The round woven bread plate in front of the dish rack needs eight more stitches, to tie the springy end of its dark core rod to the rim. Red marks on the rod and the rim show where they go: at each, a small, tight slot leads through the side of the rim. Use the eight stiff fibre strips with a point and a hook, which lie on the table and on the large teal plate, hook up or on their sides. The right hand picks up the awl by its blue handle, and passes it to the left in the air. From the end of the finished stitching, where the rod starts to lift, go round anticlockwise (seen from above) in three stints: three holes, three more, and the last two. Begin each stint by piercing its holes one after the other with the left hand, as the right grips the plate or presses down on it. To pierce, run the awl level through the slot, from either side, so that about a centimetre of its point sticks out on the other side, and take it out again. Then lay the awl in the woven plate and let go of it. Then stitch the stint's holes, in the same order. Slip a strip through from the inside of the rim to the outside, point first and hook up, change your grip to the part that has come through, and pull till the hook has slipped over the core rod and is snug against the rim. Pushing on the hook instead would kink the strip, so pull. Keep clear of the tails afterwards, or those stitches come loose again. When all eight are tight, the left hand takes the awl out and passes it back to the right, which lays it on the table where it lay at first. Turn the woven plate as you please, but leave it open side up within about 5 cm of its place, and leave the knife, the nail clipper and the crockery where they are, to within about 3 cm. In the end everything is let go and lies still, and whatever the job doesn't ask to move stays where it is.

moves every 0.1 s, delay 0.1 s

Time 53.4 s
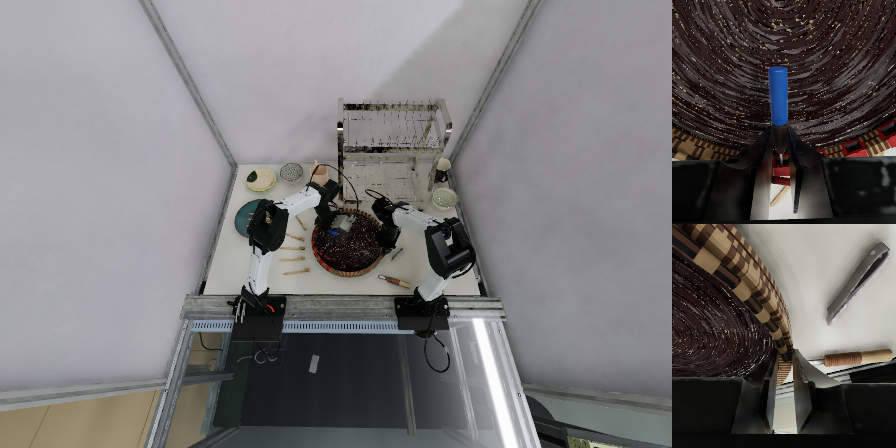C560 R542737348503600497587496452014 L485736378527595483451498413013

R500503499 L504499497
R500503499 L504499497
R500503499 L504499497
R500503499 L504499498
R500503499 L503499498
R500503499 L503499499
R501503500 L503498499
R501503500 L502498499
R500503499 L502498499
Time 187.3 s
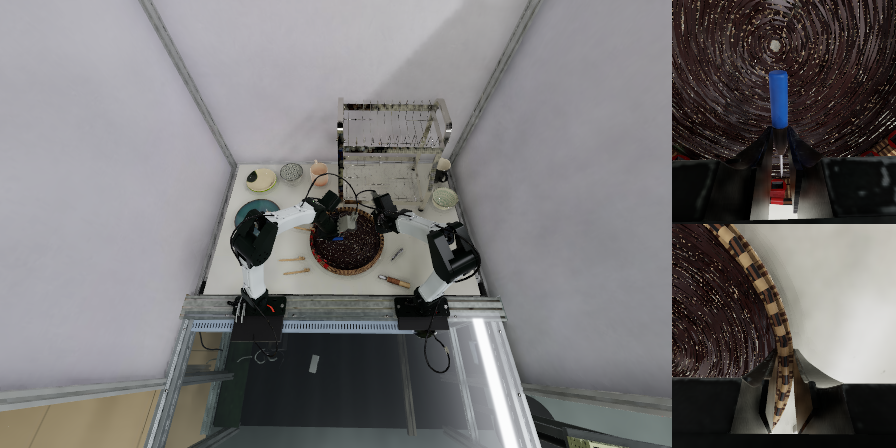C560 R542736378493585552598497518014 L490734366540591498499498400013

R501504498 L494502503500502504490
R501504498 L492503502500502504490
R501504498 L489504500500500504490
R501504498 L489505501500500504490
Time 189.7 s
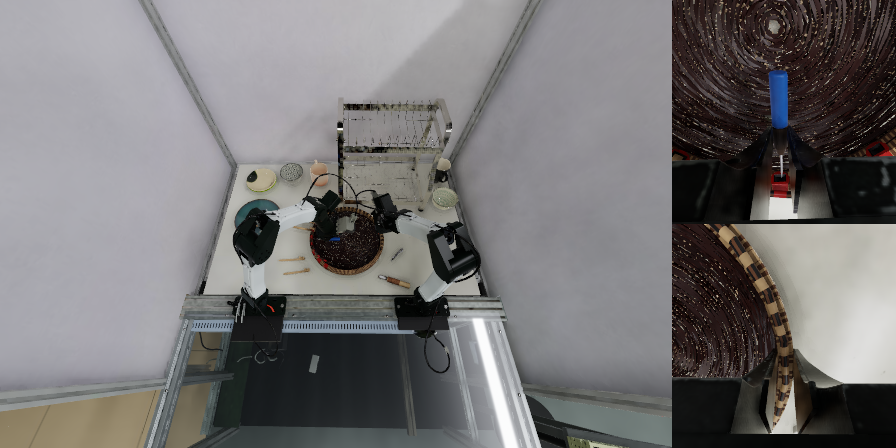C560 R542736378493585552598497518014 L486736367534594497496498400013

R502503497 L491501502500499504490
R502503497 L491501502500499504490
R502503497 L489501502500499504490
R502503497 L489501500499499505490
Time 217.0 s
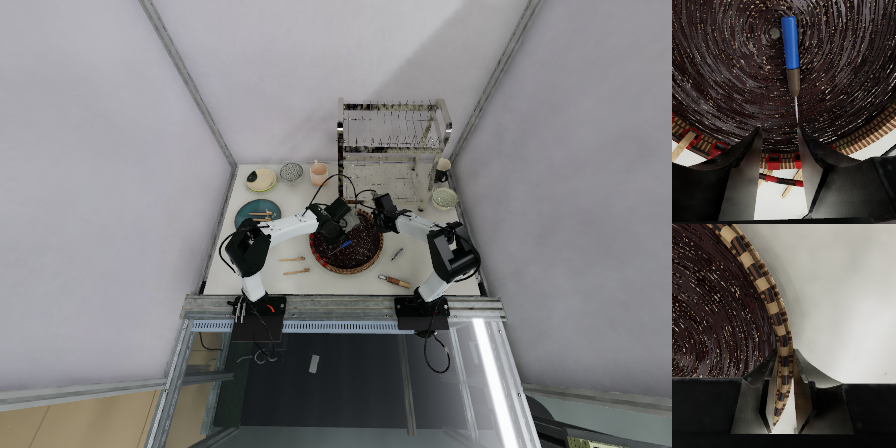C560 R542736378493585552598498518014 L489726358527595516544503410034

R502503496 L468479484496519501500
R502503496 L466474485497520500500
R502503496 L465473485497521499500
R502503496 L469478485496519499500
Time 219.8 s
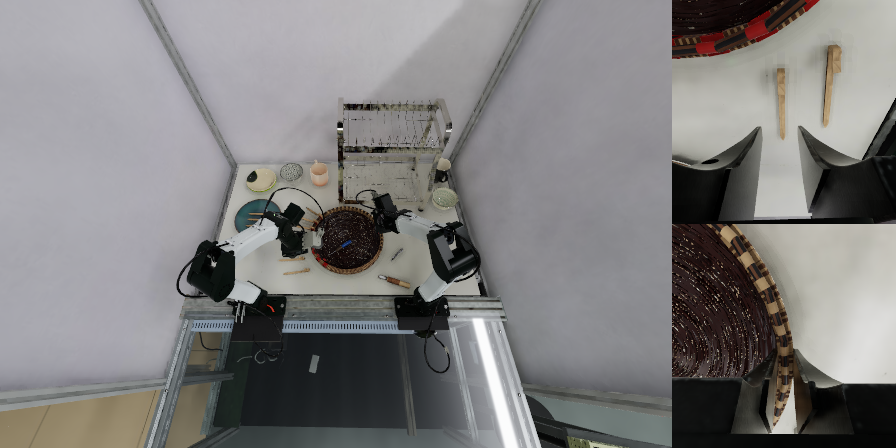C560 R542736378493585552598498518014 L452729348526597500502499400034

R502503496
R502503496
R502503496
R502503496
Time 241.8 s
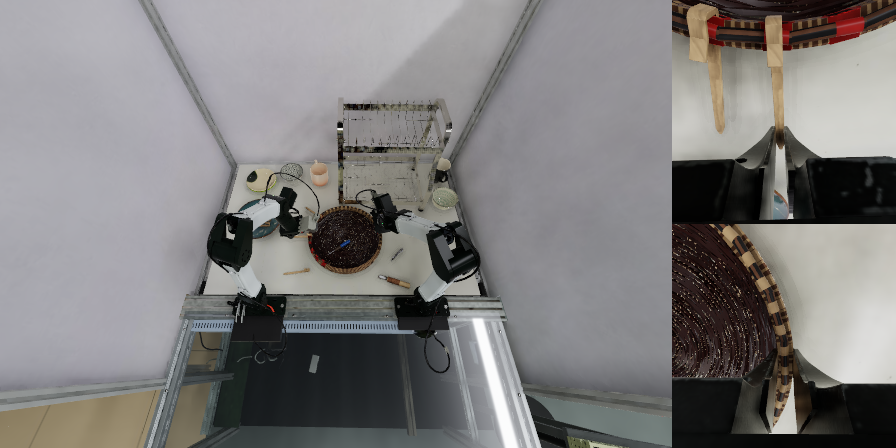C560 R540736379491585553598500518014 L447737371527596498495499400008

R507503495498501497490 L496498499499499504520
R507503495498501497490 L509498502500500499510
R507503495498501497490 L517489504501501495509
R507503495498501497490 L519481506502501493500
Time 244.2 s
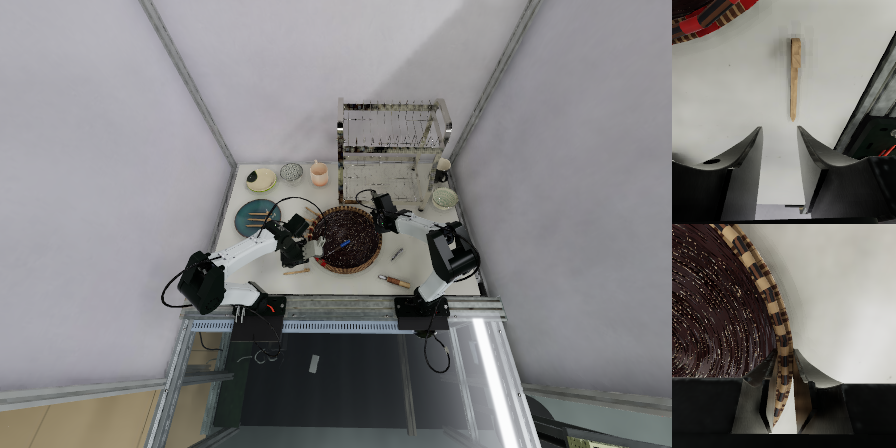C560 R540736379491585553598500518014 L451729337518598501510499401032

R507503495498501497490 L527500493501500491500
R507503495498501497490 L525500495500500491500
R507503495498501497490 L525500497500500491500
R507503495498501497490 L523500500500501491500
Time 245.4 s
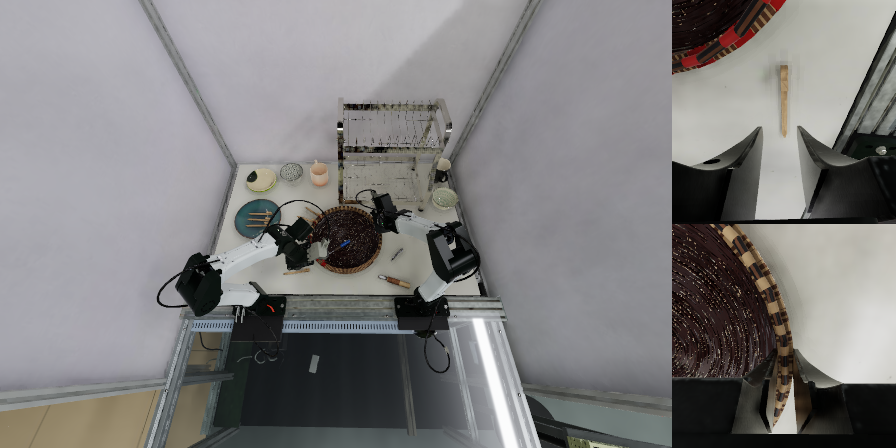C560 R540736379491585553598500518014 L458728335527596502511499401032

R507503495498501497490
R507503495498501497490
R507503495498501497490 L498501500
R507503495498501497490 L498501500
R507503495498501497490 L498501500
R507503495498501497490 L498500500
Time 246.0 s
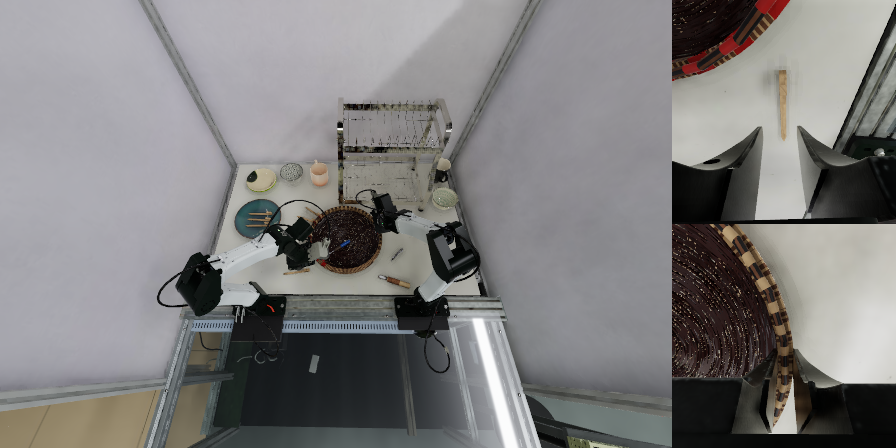C560 R540736379491585553598500518014 L458729335527596502510499401032

R507503495498501497490
R507503495498501497490
R507503495498501497490
R507503495498501497490
R507503495498501497490
R507503495498501497490
R507503495498501497490 L499510499
R507503495498501497490 L499520499
R507503495498501497490 L499520499
R507503495498501497490 L501522500
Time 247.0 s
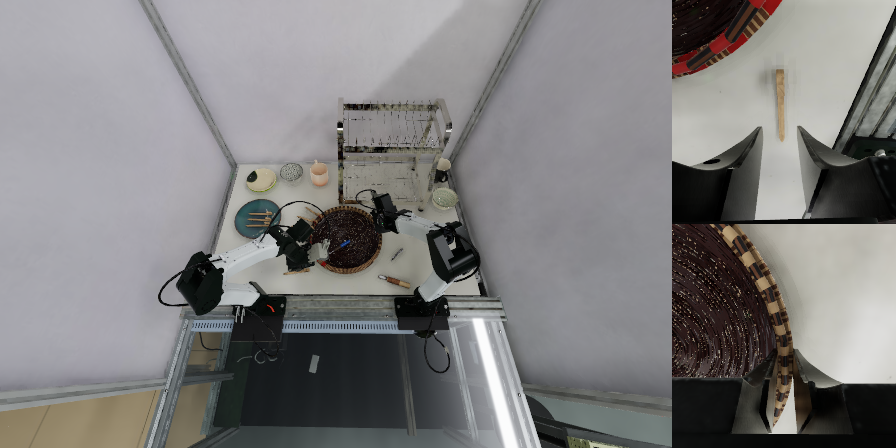C560 R540736379491585553598500518014 L457733333525597499511497401032

R507503495498501497490 L504519504503500498500
R507503495498501497490 L505516505503500498500
R507503495498501497490 L504515505503500498500
R507503495498501497490 L505513506503500498500
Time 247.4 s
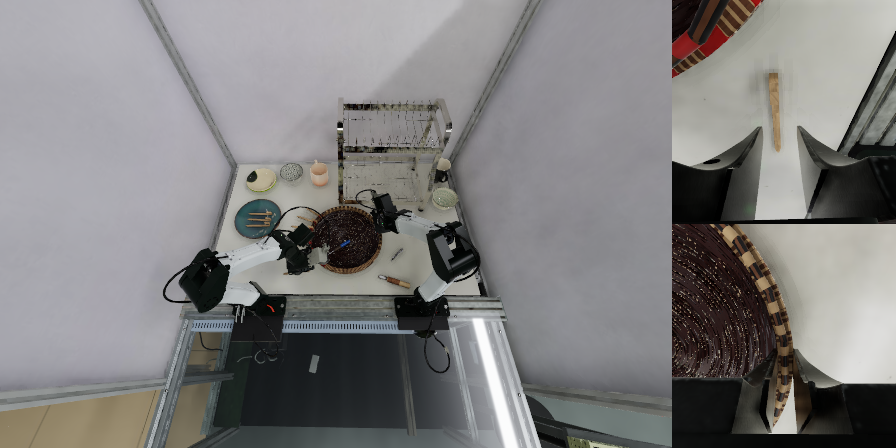C560 R540736379491585553598500518014 L456737333525597499510497401032

R507503495498501497490 L505510505503500498500
R507503495498501497490 L504510504
R507503495498501497490 L503510504
R507503495498501497490 L503510503
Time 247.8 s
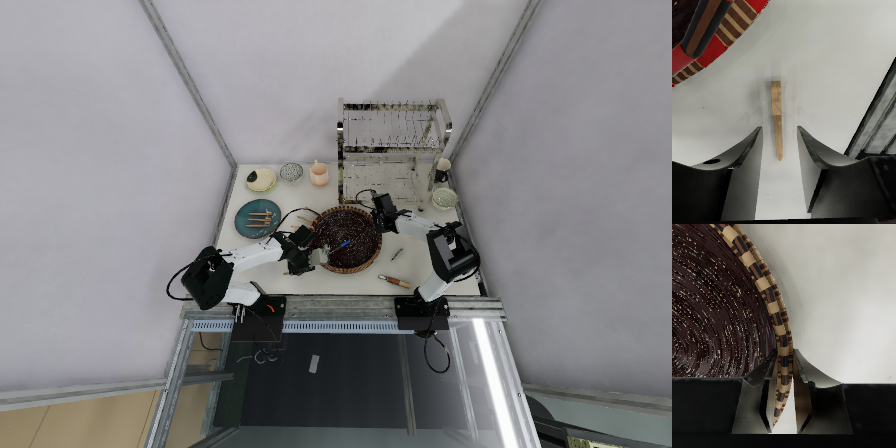C560 R540736379491585553598500518014 L457740333525597500510497401032

R507503495498501497490 L502511503
R507503495498501497490 L503510503
R507503495498501497490 L503510504
R507503495498501497490 L502507503
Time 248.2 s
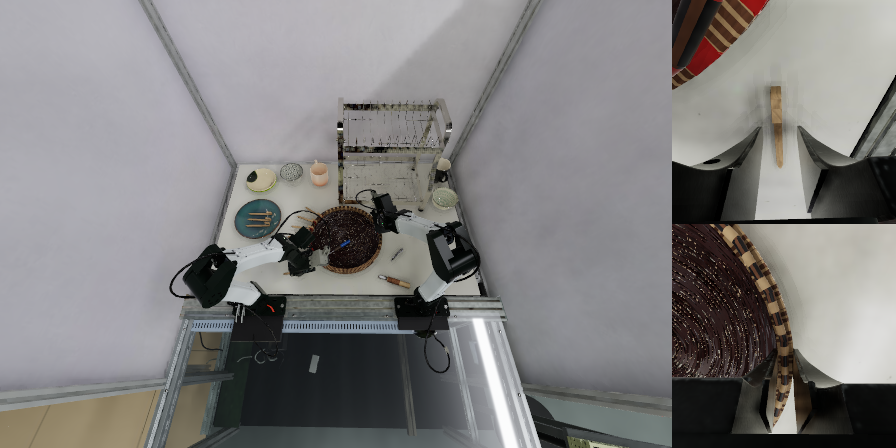C560 R540736379491585553598500518014 L457743333525597500510497401032

R507503495498501497490 L502505503
R507503495498501497490 L502503503
R507503495498501497490 L502502503
R507503495498501497490 L501502502
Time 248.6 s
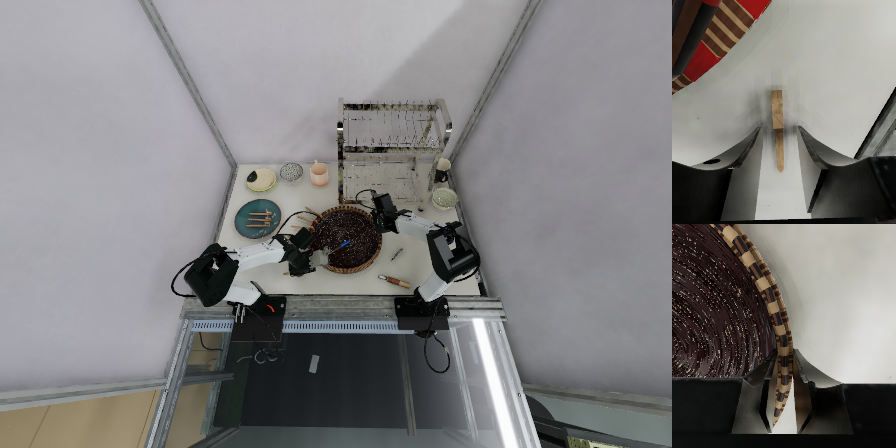C560 R540736379491585553598499518014 L457743333526597500510498401032

R507503495498501497490 L501502502
R507503495498501497490 L501502502
R507503495498501497490 L501502502
R507503495498501497490 L501502501501499499488
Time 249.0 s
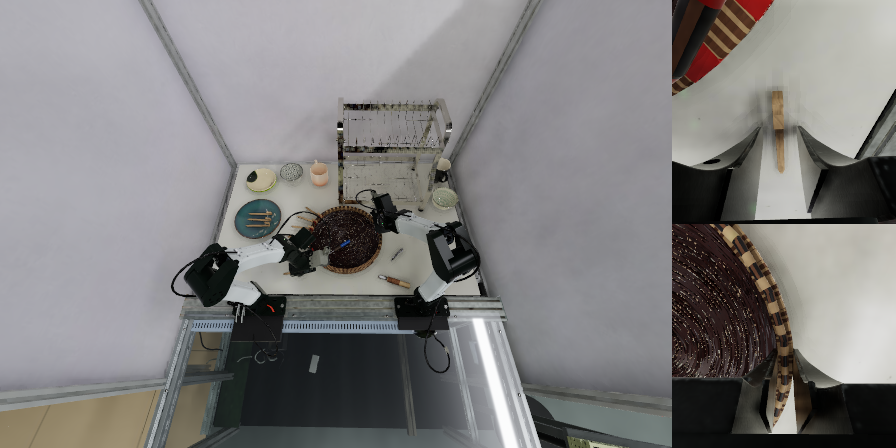C560 R540736379491585553598499518014 L457743334526597500510498401032

R507503495498501497490 L500502501501499499488
R507503495498501497490 L500501500501500499471
R507503495498501497490 L500501498499500499478
R507503495498501497490 L500501498499500500487
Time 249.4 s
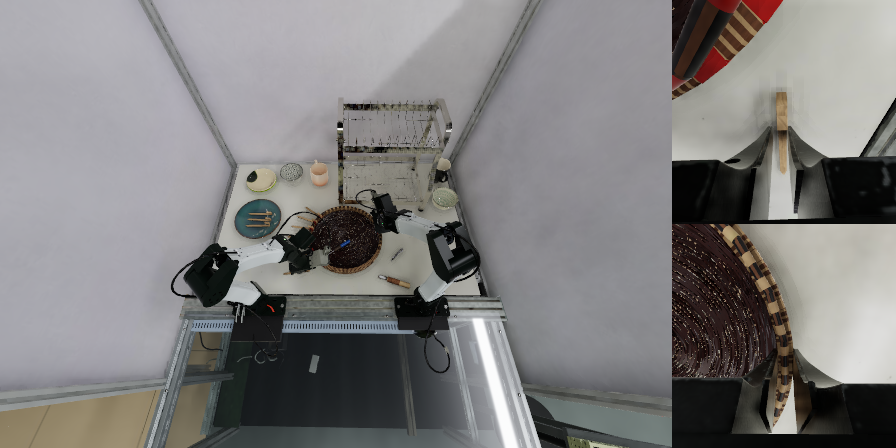C560 R540736379491585553598499518014 L458744334527596501511498401007

R507503495498501497490 L499501500500500500494
R507503495498501497490 L499501500500500500494
R507503495498501497490 L499501500500500500494
R507503495498501497490 L500489500
R507503495498501497490 L500478500
R507503495498501497490 L502463502
R507503495498501497490 L505449505
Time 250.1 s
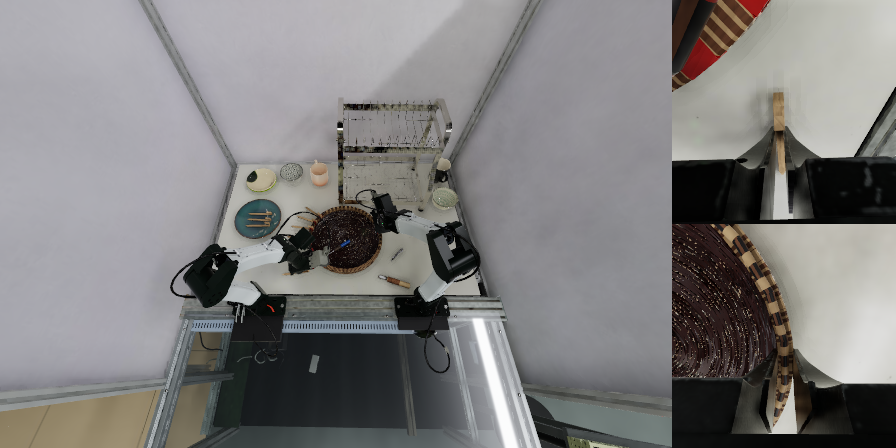C560 R540736379491585553598499518014 L457742333525597500511497401007

R507503495498501497490 L509442510
R507503495498501497490 L508443508
R507503495498501497490 L513450512499498501494
R507503495498501497490 L520454519498497501494
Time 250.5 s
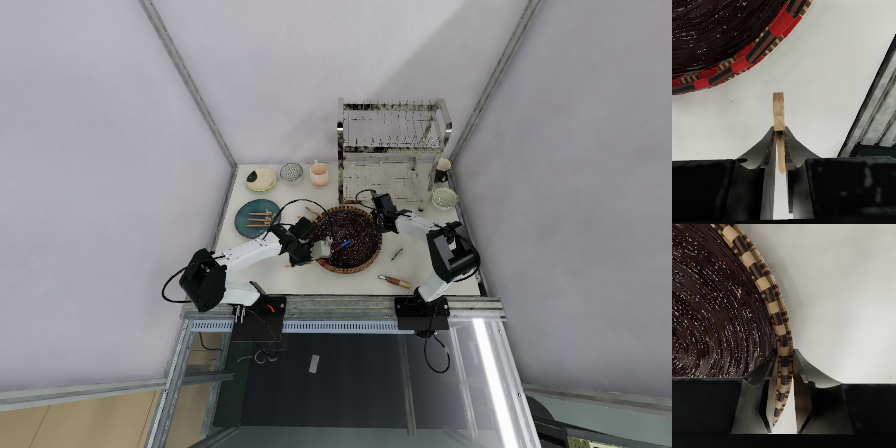C560 R540736379491585553598499518014 L462726338529596504511500401007

R507503495498501497490 L526463524498495500494
R507503495498501497490 L527471526498494500494
R507503495498501497490 L527475525498494500494
R507503495498501497490 L519480516499495500494
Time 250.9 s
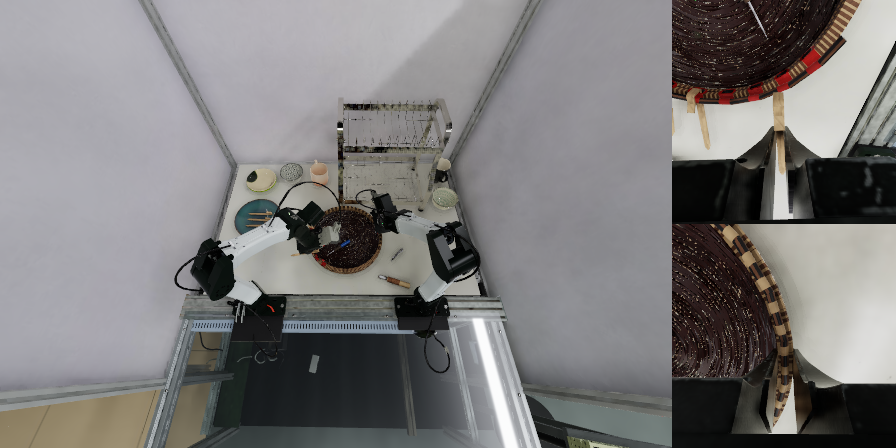C560 R540736379491585553598499518014 L470718346529596504514500401007

R507503495498501497490 L521482519499495499494
R507503495498501497490 L523485521499495499494
R507503495498501497490 L527484526500495499494
R507503495498501497490 L530493528500496498494
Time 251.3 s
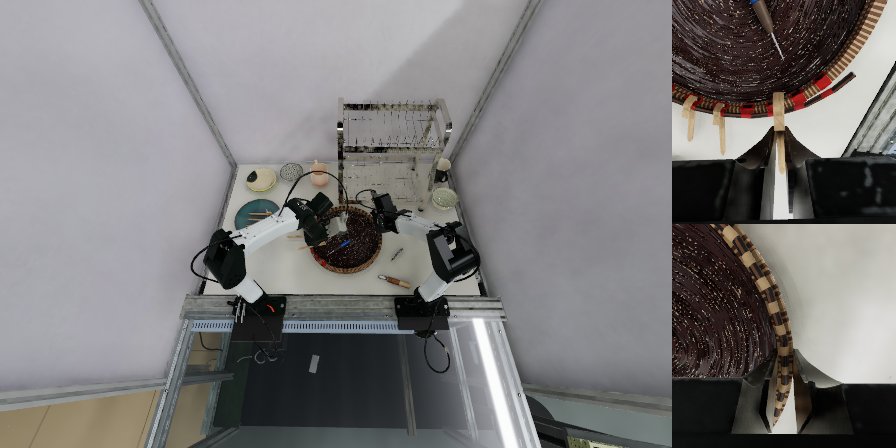C560 R540736379491585553598499518014 L478716352529595504517499402007

R507503495498501497490 L529502527500496499494
R507503495498501497490 L525505523500497499494
R507503495498501497490 L526512524501497498494
R507503495498501497490 L525515524503498497494
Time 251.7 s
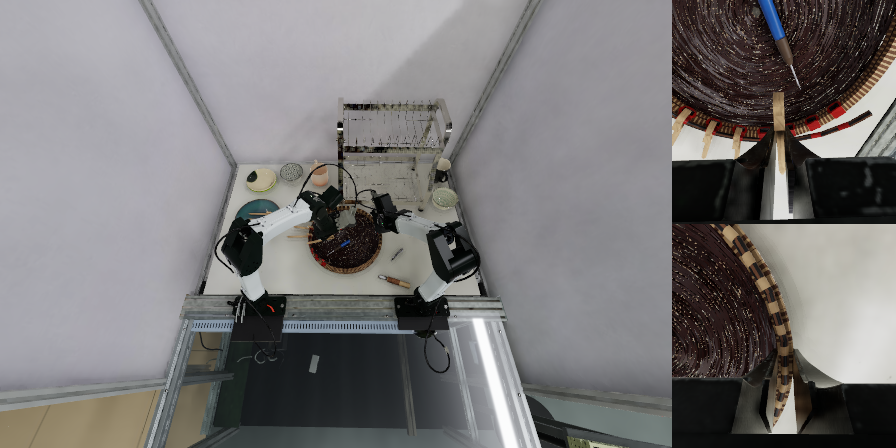C560 R540736379491585553598499518014 L486720359528596502520496402007

R507503495498501497490 L526516524504498496494
R507503495498501497490 L524512523504499496494
R507503495498501497490 L520509519504499496494
R507503495498501497490 L515505517505499496494
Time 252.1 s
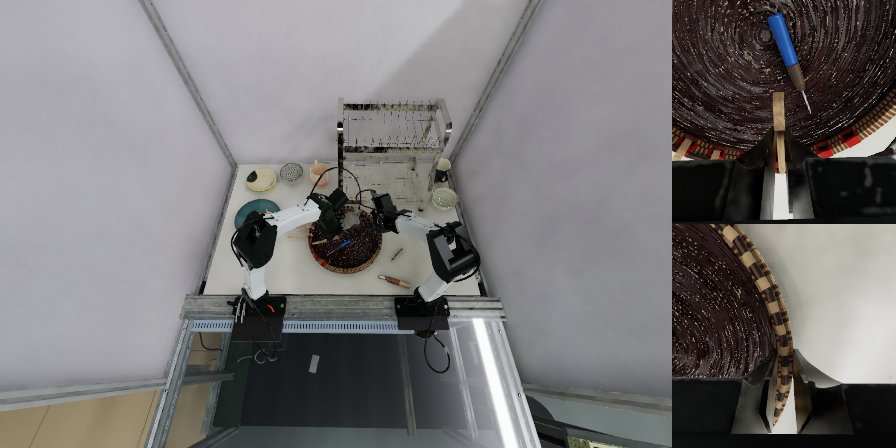C560 R540736379491585553598499518014 L490729363527596502521496402007

R507503495498501497490 L512504514504499496494
R507503495498501497490 L509504512504499497494
R507503495498501497490 L503505508
R507503495498501497490 L499506504
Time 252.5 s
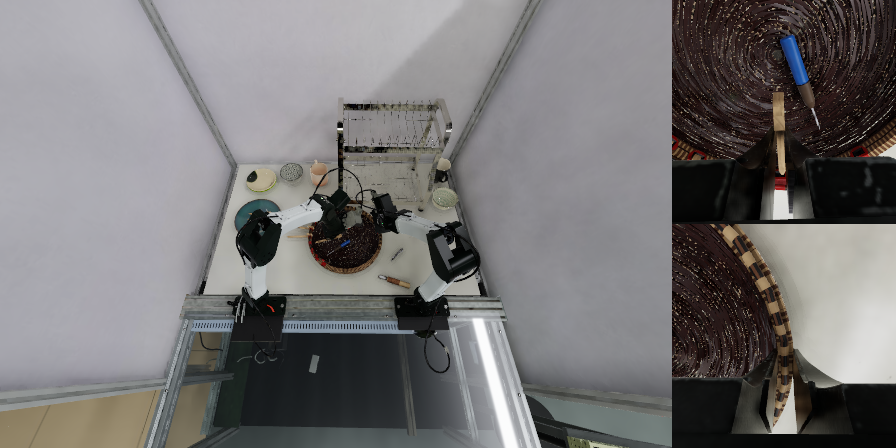C560 R540736379491585553598499518014 L493731366530595505521498402007

R507503495498501497490 L495506502
R507503495498501497490 L495505501
R507503495498501497490 L495502502501500500494
R507503495498501497490 L497499504
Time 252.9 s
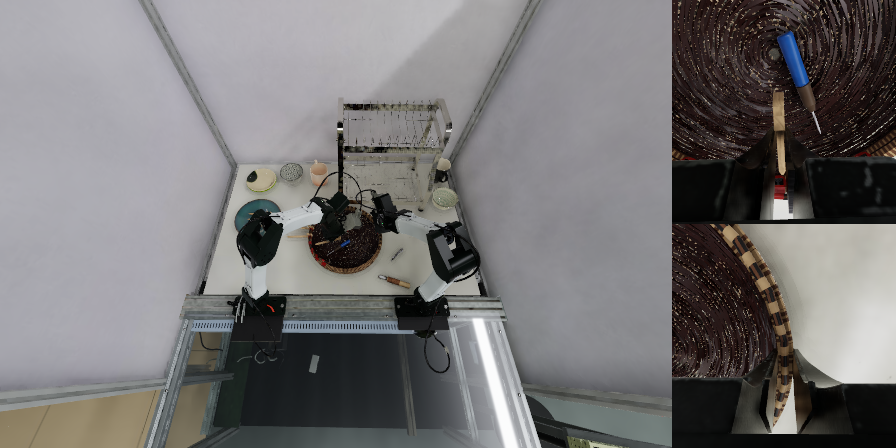C560 R540736379491585553598499518014 L491735364529596503521497402007

R507503495498501497490 L499495505
R507503495498501497490 L499495506
R507503495498501497490 L499495505
R507503495498501497490 L499495505
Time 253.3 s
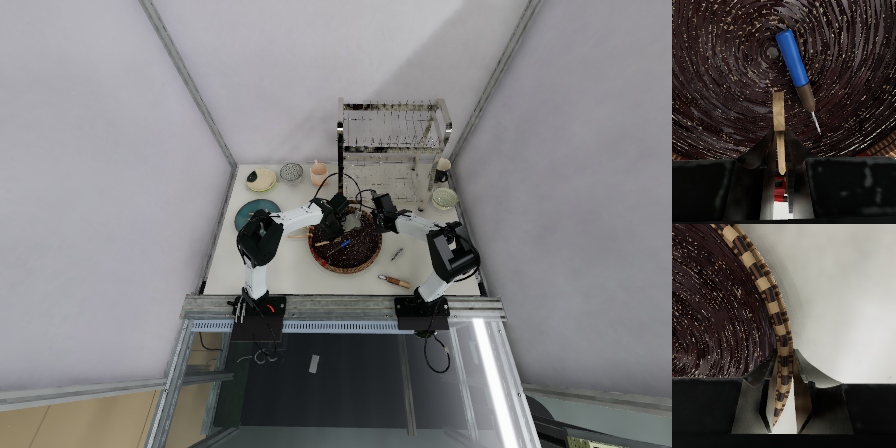C560 R540736379491585553598499518014 L491735364529596504521497402007

R507503495498501497490 L498495505
R507503495498501497490 L498495505
R507503495498501497490 L499495504
R507503495498501497490 L500495503
R507503495498501497490 L501495502
R507503495498501497490 L501495502
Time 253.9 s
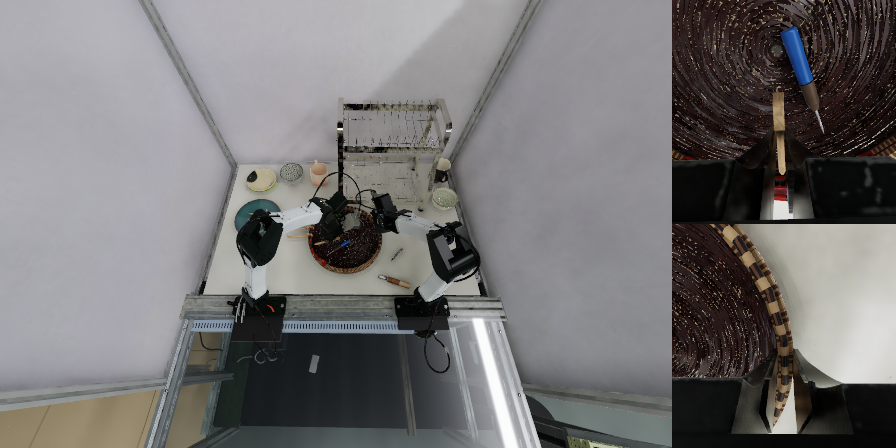C560 R540736379491585553598499518014 L490735365529596504521498402007

R507503495498501497490 L501495501
R507503495498501497490 L501495501
R507503495498501497490 L501495501
R507503495498501497490 L501496501
R507503495498501497490 L501496501
R507503495498501497490 L501496501
R507503495498501497490 L501496501
R507503495498501497490 L501498501
R507503495498501497490
R507503495498501497490
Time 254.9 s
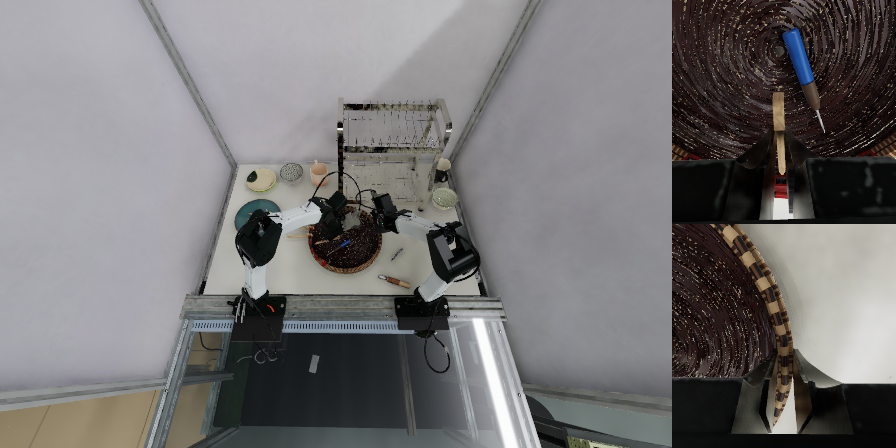C560 R540736379491585553598499518014 L491734365530595505521499402007

R507503495498501497490
R507503495498501497490
R507503495498501497490 L498501499499500503494
R507503495498501497490 L495502498499501505494
R507503495498501497490 L493503498498501505494
R507503495498501497490 L491507496498501506494
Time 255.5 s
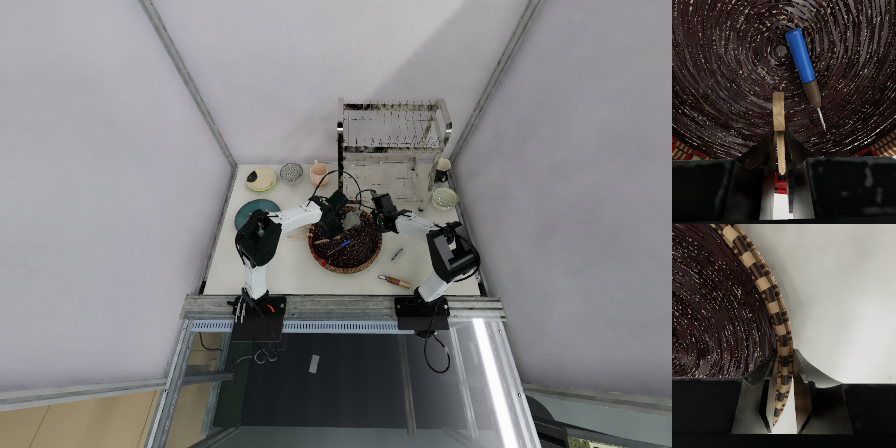C560 R540736379491585553598499518014 L490732366529596506521500402007

R507503495498501497490 L491510495497501505494
R507503495498501497490 L492510496498500505494
R507503495498501497490 L494510496498500504494
R507503495498501497490 L495510497498500503494
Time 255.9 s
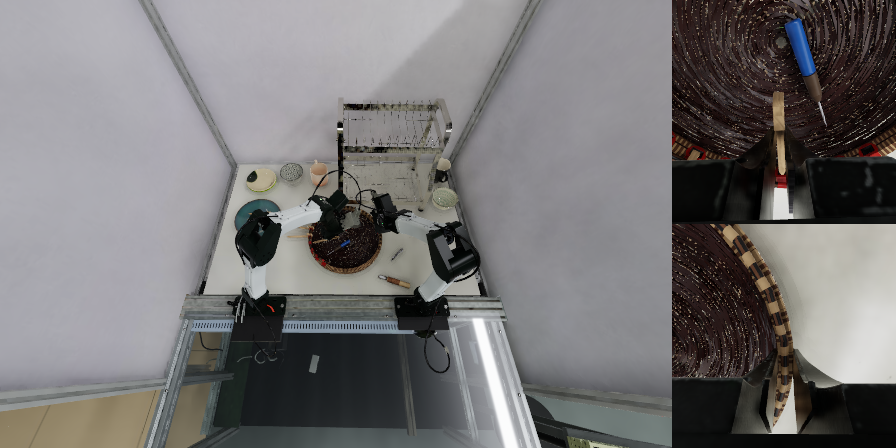C560 R540736379491585553598499518014 L489732366526596505520500402007

R507503495498501497490 L496510496498500503494
R507503495498501497490 L496510496498500503494
R507503495498501497490 L496510496498500503494
R507503495498501497490 L497510496497500502494
R507503495498501497490 L497509496497500502494
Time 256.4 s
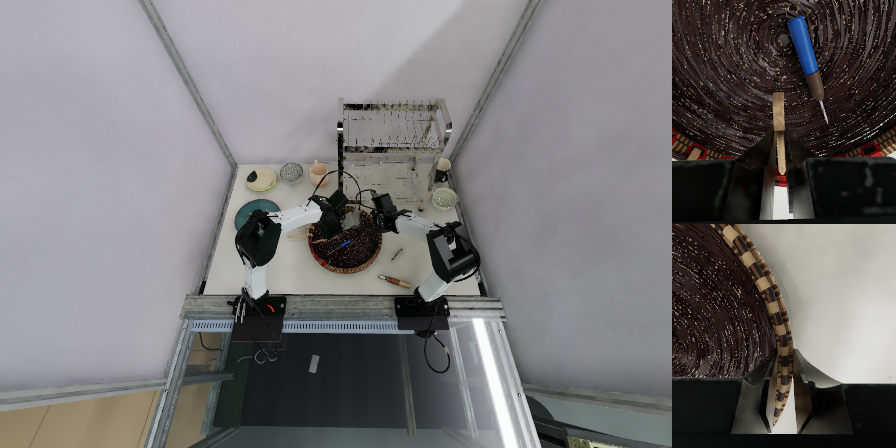C560 R540736379491585553598499518014 L489732366526596506521500402007

R507503495498501497490 L497509496497500502494
R507503495498501497490 L497509496497500502494
R507503495498501497490 L498507497
R507503495498501497490 L498504497
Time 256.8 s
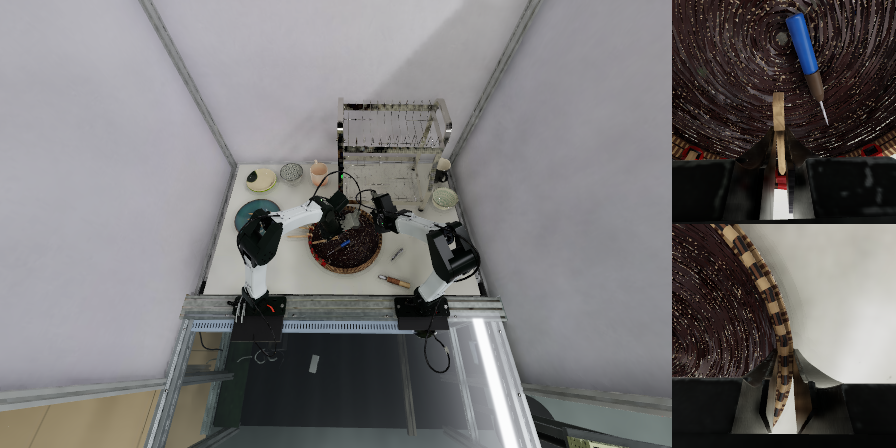C560 R540736379491585553598499518014 L488734365524597504521499402007

R507503495498501497490 L499502498
R507503495498501497490 L499501498
R507503495498501497490
R507503495498501497490
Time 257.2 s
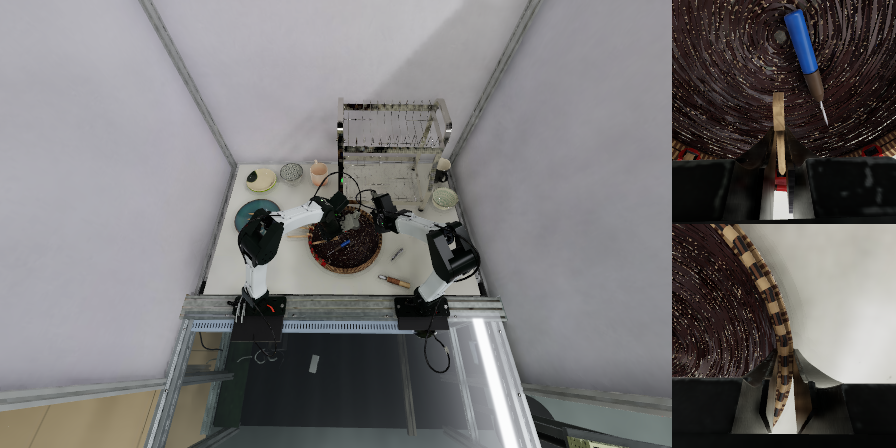C560 R540736379491585553598499518014 L488735365523597504521499402007

R507503495498501497490
R507503495498501497490
R507503495498501497490
R507503495498501497490 L500499500500501500494
R507503495498501497490 L498499499500501501494
R507503495498501497490 L497499499
R507503495498501497490 L496500499500501502494
R507503495498501497490 L493500499500501503494
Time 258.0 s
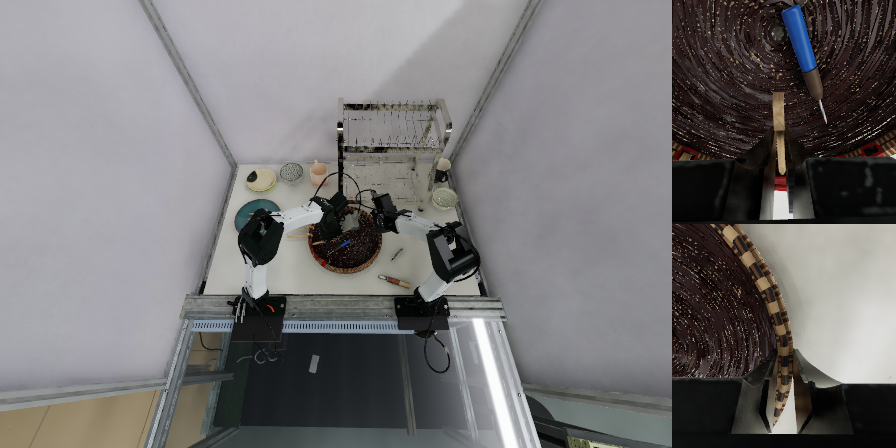C560 R540736379491585553598499518014 L487735365523597503520498402007

R507503495498501497490 L490500498499501504494
R507503495498501497490 L486499498500501504494
R507503495498501497490 L482498497500500503494
R507503495498501497490 L478497496
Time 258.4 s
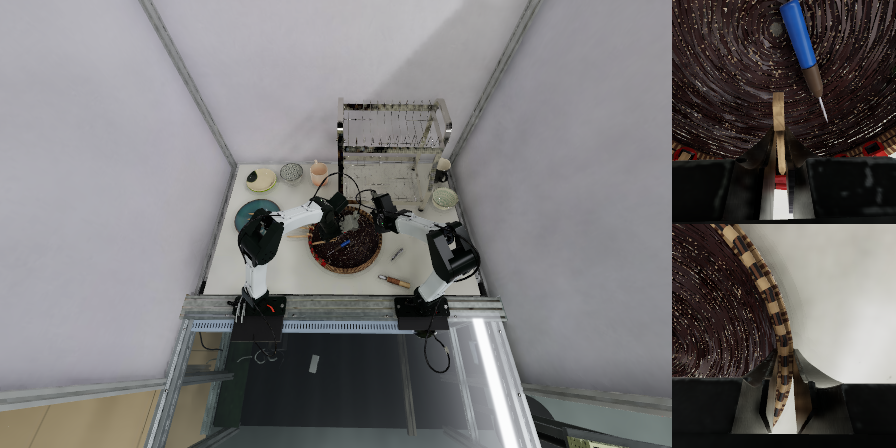C560 R540736379491585553598499518014 L486736364522598502519498402007

R507503495498501497490 L475495495
R507503495498501497490 L475495494500499504494
R507503495498501497490 L476496495500499504494
R507503495498501497490 L480495496500500503494
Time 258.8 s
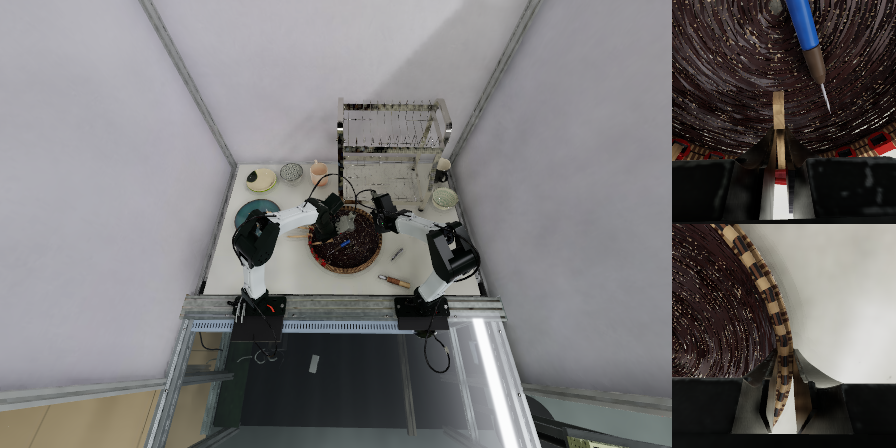C560 R540736379491585553598499518014 L482736363522598502520497402007

R507503495498501497490 L482495496
R507503495498501497490 L483495496
R507503495498501497490 L484495496
R507503495498501497490 L484496496
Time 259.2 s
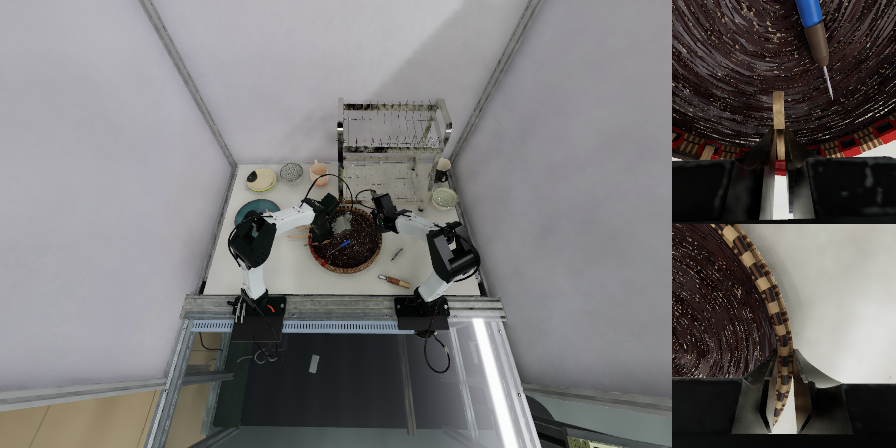C560 R540736379491585553598499518014 L478735363521598502520497402007

R507503495498501497490 L487496497
R507503495498501497490 L490496498
R507503495498501497490 L493496499
R507503495498501497490 L494497499
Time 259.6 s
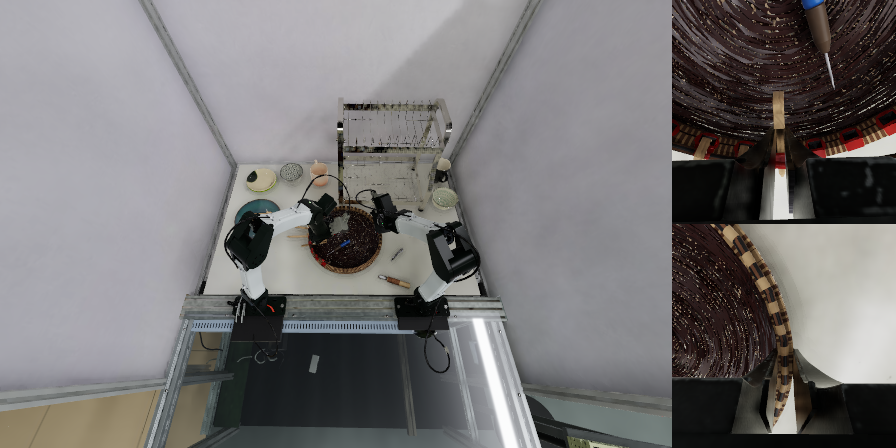C560 R540736379491585553598499518014 L476735362521598502519498402007

R507503495498501497490 L494496499
R507503495498501497490 L494496499
R507503495498501497490 L495496499
R507503495498501497490 L496497499
R507503495498501497490 L498497500
R507503495498501497490 L500497500
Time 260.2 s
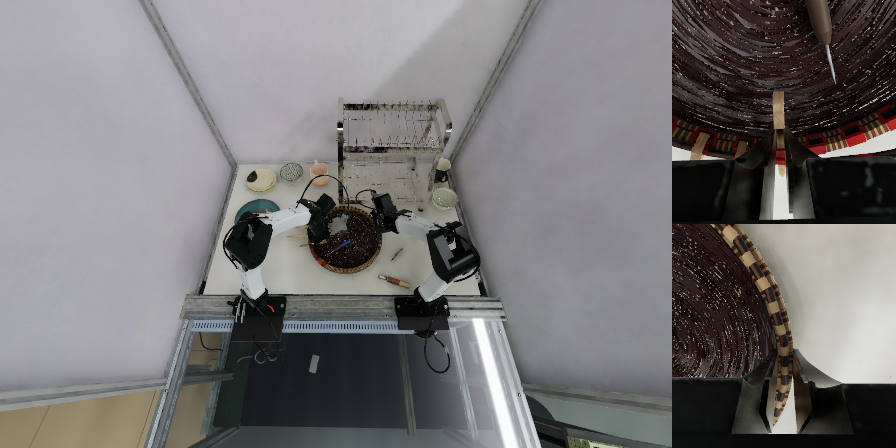C560 R540736379491585553598499518014 L475735362520598502519498402007

R507503495498501497490 L501497501
R507503495498501497490 L502497501
R507503495498501497490 L502498501
R507503495498501497490 L502498501
R507503495498501497490 L502498501
R507503495498501497490 L502498501
R507503495498501497490 L502498501
R507503495498501497490 L502498501
R507503495498501497490 L502498501
R507503495498501497490 L502498501
R507503495498501497490 L502498501
R507503495498501497490 L501498501
R507503495498501497490 L501498501
R507503495498501497490 L501498501
R507503495498501497490 L501499501
R507503495498501497490
R506503495498501497490
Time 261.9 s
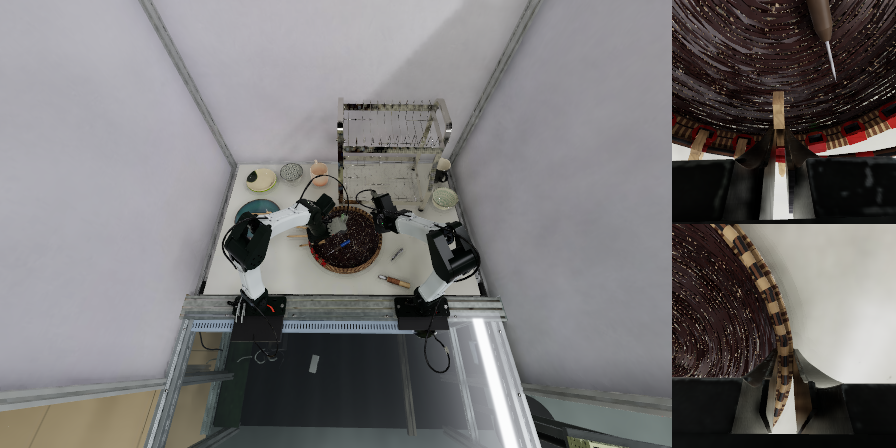C560 R540736379491585553598499518014 L474735362520598502519498402007

R506503495498501497490 L501499501501500499523
R506503495498501497490 L501499501501500499523
R506503495498501497490 L501500501501500499521
R506503495498501497490 L501503500
R506503495498501497490 L500506500
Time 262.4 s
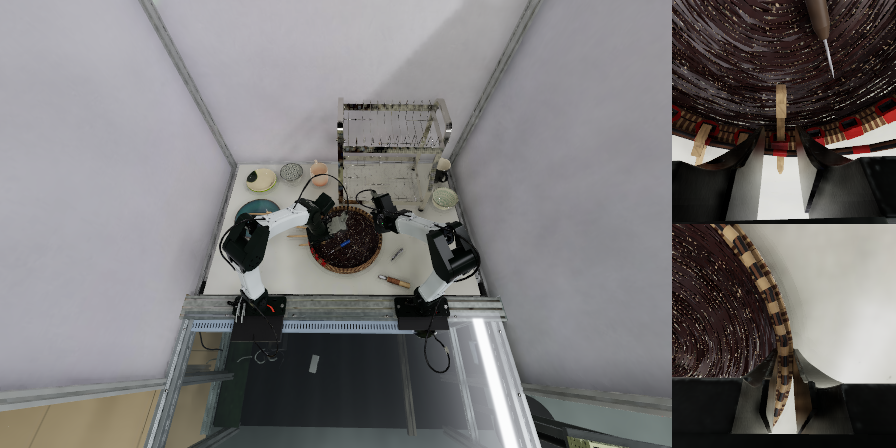C560 R540736379491585553598499518014 L474733362521598503519499402029

R506503495498501497490 L500506500
R506503495498501497490 L500506500
R506503495498501497490 L500494500
R506503495498501497490 L500482499
R506503495498501497490 L495474498499500502500
R506503495498501497490 L491467498499500503500
R506503495498501497490 L478473494499499506505
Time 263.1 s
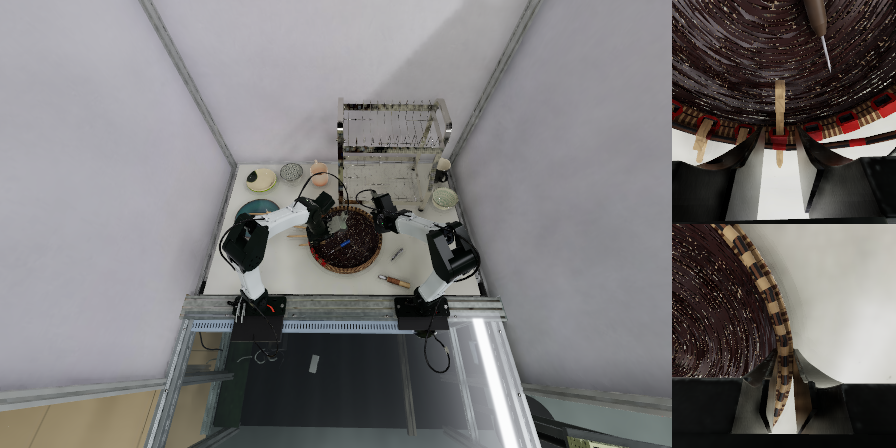C560 R540736379491584553598499518014 L474729362520598502519498402029

R506503495498501497490 L465480490498499510505
R506503495498501497490 L468488491498499509500
R506503495498501497490 L468497492498500509500
R506503495498501497490 L469505491497500509500
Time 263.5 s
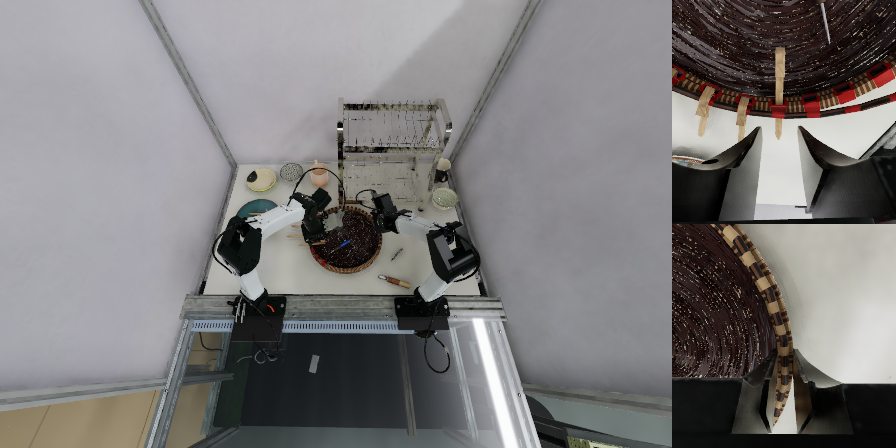C560 R540736379491584553598499518014 L468725361514599502521499402034

R506503495498501497490 L474512491497501508500
R506503495498501497490 L480515494498500506500
R506503495498501497490 L487512497499501504500
R506503495498501497490 L491512499
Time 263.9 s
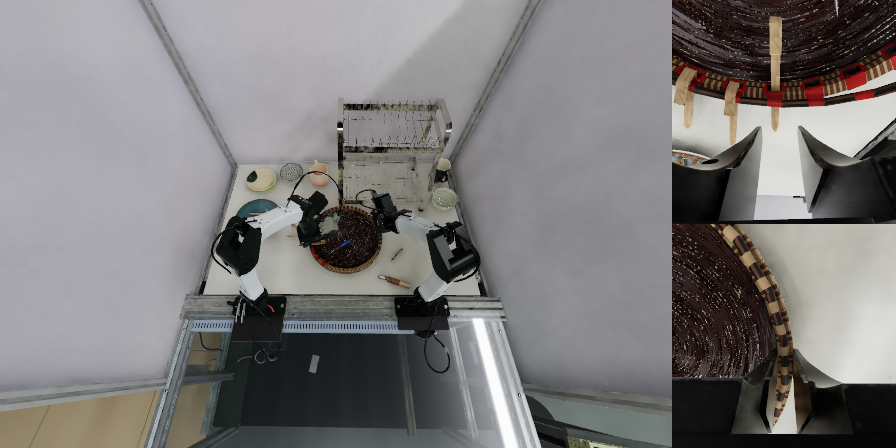C560 R540736379491584553598499518014 L463729358508600499521497402034

R506503495498501497490 L494511502
R506503495498501497490 L495512502
R506503495498501497490 L495512501
R506503495498501497490 L495513501
